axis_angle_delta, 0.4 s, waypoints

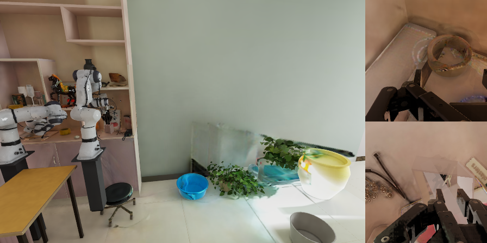R 503 -315 114, 5 -2 -100, 38 93 -1, 25. L 546 471 37, 70 38 -60, 47 -88 -1, 79. Camera -1484 -930 711, 95 -12 -29, -12 -99 0

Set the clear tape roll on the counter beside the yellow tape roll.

right position: 0.0 0.0 0.0; rotation: 0.05 0.96 -0.29 0.1; gripper: 2.5
left position: 2.5 1.2 -1.4; rotation: 0.00 -0.94 -0.35 0.2; gripper: 8.0
